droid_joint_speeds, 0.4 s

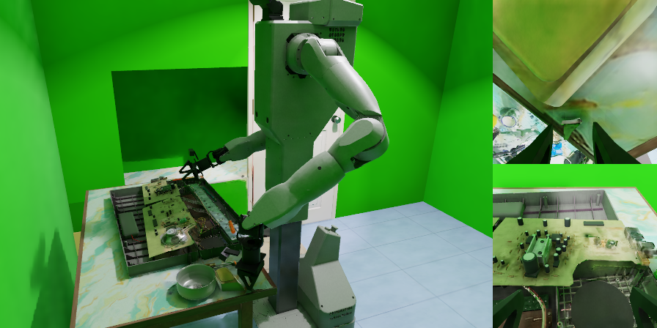R joints 28 -3 -2 103 -3 -7 0, 446 -262 116, 92 -4 -38, -4 -100 1, 89. L joints 3 63 -40 -81 16 43 36, 387 520 23, 0 0 -100, -68 -73 0, 34. Torso joints -46. Base. Camera 742 1428 791, -33 -88 -34, -94 35 0

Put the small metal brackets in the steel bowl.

[0.00, 0.00, 0.00, 0.00, 0.00, 0.00, 0.00, 0.01, 0.01, -0.05, 0.00, 0.07, -0.01, -0.02, -0.01, 0.63, 0.000, 0.000, 0.000, 0.000]
